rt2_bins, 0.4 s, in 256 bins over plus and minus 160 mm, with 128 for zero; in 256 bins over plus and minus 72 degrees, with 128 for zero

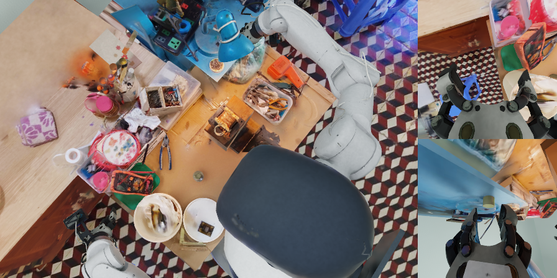R 455 -485 245, 40 29 -87, -58 82 0, 49. L 461 350 246, 56 -14 -82, -27 -96 -2, 121. Camera 206 38 1420, 10 -13 -99, -80 -60 0

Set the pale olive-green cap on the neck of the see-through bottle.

0 132 132 118 128 128 128 153 128 128 128 128 128 128 0
